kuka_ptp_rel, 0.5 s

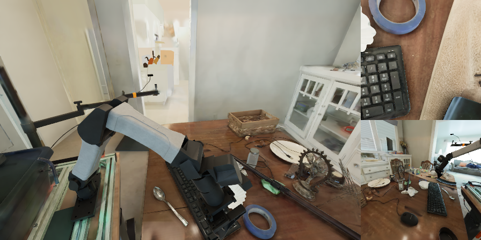R joints -33 123 96 -35 -3 -31, 402 -279 127, 41 -21 -89, -7 -98 20, 74. Camera 230 -485 609, 28 84 -45, 95 -32 -1

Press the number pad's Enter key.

PTP_REL {A1 0.08, A2 0.54, A3 0.45, A4 -0.16, A5 0.26, A6 -0.04}
GRIP(73.3)
